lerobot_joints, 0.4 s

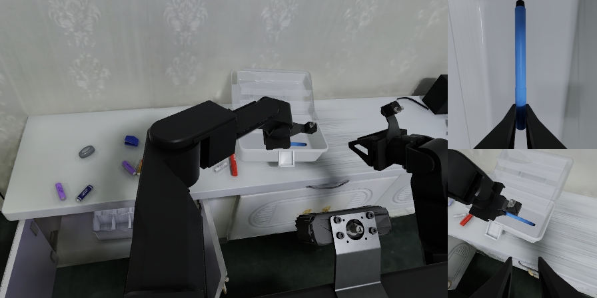R joints -16 38 -9 -129 -51 -4 85, 507 -286 516, 77 28 -57, 34 -94 0, 29. L joints 78 7 -89 50 49 -32 -56, 662 -159 370, 35 -24 -91, -92 10 -38, 10. Torso joints 274. Base. Camera 81 193 1022, 64 -22 -73, -20 -97 12
{"right_j1.pos": -16.3, "right_j2.pos": 37.6, "right_j3.pos": -9.1, "right_j4.pos": -129.3, "right_j5.pos": -50.9, "right_j6.pos": -4.4, "right_j7.pos": 85.3, "right_grip.pos": 29, "left_j1.pos": 77.9, "left_j2.pos": 7.1, "left_j3.pos": -89.1, "left_j4.pos": 50.5, "left_j5.pos": 48.5, "left_j6.pos": -31.9, "left_j7.pos": -55.7, "left_grip.pos": 10, "t1.pos": 274.2, "forward.pos": 0.0, "left.pos": 0.0, "turn_left.pos": 0.0}

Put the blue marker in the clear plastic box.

{"right_j1.pos": -16.3, "right_j2.pos": 37.6, "right_j3.pos": -9.1, "right_j4.pos": -129.3, "right_j5.pos": -50.9, "right_j6.pos": -4.4, "right_j7.pos": 85.3, "right_grip.pos": 30, "left_j1.pos": 77.8, "left_j2.pos": 7.1, "left_j3.pos": -89.1, "left_j4.pos": 50.5, "left_j5.pos": 48.4, "left_j6.pos": -31.9, "left_j7.pos": -55.5, "left_grip.pos": 25, "t1.pos": 274.2, "forward.pos": 0.0, "left.pos": 0.0, "turn_left.pos": 0.0}
